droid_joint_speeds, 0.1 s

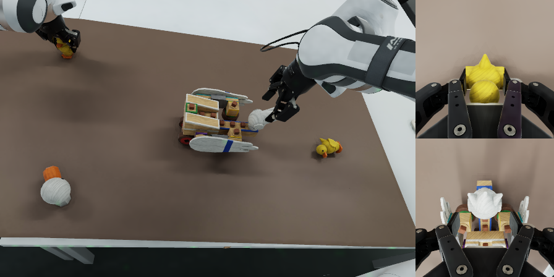R joints 20 -13 -8 -135 16 125 95, 461 -252 164, 0 25 -97, -100 2 0, 72. L joints -4 35 -4 -93 1 143 6, 755 367 29, 25 -5 -97, -17 -99 0, 49. Camera 8 11 714, 52 -15 -84, -2 -99 16

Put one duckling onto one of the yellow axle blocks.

[-0.06, -0.08, -0.11, 0.06, -0.16, -0.18, -0.02, 0.18, -0.01, -0.10, 0.00, 0.01, 0.01, -0.11, 0.00, 0.90]
